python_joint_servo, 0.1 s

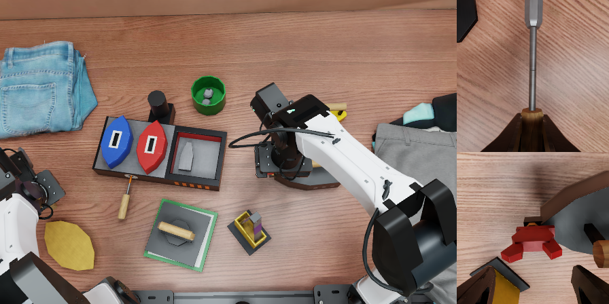R joints 30 102 76 -66 -4 29, 269 -80 98, -6 4 -100, 0 -100 -4, 59. L joints 38 82 43 -28 0 3, 246 434 63, 32 23 -92, 57 -82 0, 16. Camera 25 31 893, 34 -1 -94, -3 -100 0
right.servo_j([0.516, 1.787, 1.332, -1.159, -0.076, 0.510])
right.gripper.move(0.059)
left.servo_j([0.668, 1.437, 0.749, -0.481, 0.007, 0.047])
left.gripper.move(0.016)

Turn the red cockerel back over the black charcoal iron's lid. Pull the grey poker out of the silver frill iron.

right.servo_j([0.494, 1.714, 1.406, -1.227, -0.056, 0.456])
right.gripper.move(0.060)
left.servo_j([0.622, 1.548, 0.784, -0.386, -0.011, 0.006])
left.gripper.move(0.012)
